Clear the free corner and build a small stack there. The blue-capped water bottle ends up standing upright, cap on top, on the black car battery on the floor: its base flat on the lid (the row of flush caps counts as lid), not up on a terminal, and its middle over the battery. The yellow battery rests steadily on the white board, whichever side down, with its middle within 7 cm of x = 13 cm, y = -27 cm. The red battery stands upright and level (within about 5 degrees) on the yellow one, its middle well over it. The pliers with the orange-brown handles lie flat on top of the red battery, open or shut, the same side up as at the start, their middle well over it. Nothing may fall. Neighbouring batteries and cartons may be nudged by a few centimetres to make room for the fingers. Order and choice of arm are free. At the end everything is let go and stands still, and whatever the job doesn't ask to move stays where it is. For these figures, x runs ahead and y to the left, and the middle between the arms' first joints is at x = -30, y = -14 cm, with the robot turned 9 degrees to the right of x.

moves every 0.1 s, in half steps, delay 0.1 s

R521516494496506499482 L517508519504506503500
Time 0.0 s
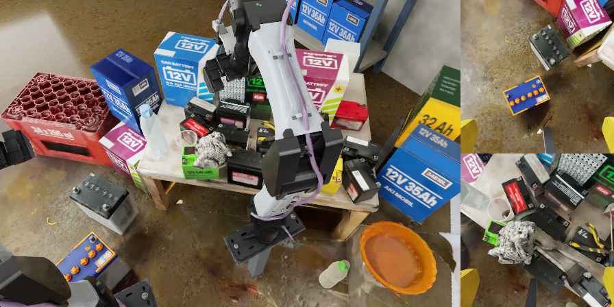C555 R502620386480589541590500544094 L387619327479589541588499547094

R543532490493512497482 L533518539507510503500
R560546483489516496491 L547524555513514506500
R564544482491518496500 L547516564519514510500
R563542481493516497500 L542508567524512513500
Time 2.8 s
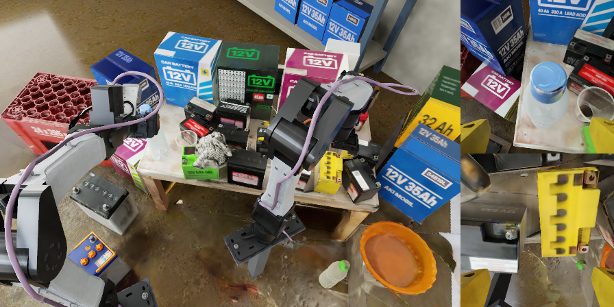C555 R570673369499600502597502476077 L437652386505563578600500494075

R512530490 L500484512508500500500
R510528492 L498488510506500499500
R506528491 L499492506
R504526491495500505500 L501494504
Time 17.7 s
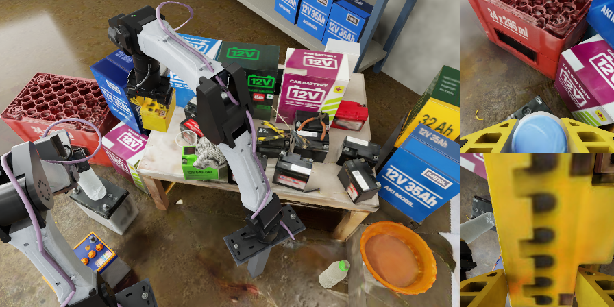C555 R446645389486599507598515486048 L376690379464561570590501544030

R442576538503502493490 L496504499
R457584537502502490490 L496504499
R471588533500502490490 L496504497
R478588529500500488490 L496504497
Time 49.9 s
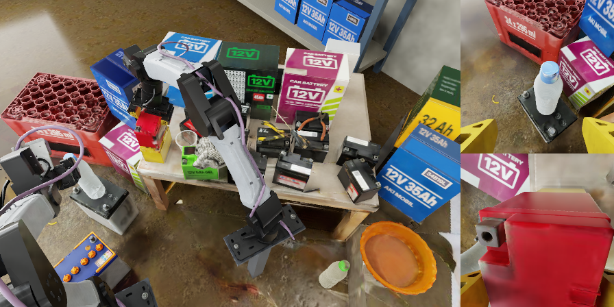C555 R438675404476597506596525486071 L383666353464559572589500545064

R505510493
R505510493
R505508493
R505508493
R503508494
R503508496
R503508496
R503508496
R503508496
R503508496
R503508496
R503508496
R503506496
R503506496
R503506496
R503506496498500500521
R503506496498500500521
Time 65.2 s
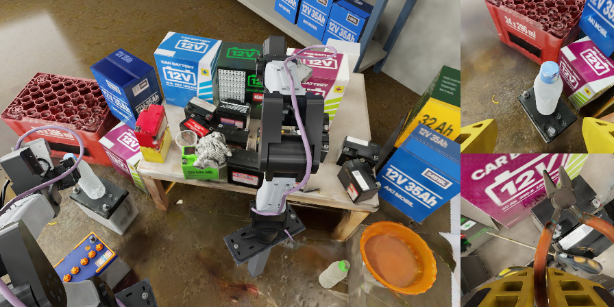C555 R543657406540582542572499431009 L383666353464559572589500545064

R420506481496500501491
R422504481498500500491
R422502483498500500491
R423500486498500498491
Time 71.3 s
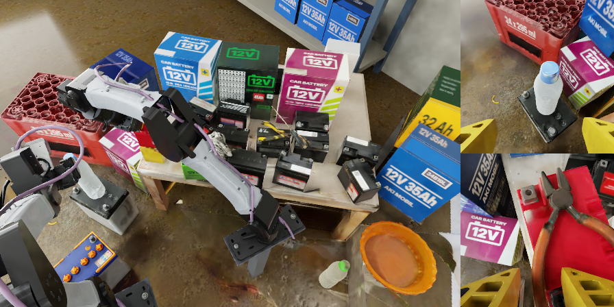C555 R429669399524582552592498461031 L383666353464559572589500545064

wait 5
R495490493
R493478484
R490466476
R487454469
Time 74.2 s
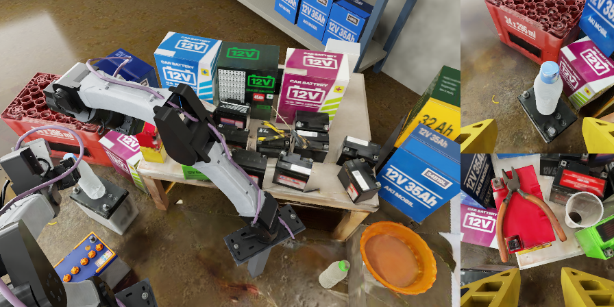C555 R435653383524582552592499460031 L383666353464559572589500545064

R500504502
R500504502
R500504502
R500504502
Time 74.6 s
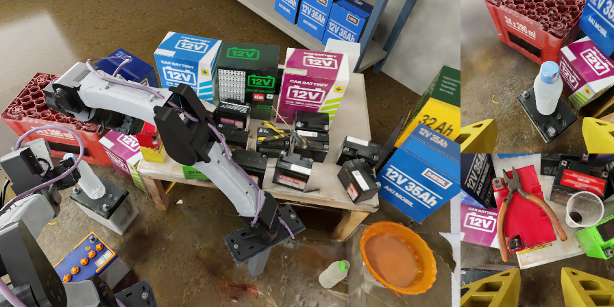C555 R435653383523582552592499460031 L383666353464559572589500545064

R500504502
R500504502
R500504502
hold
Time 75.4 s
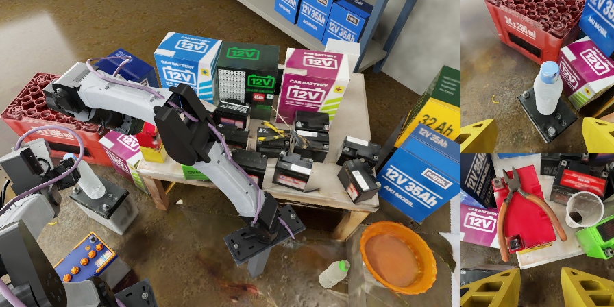C555 R435653383523582552592499460031 L383666353464559572589500545064

done
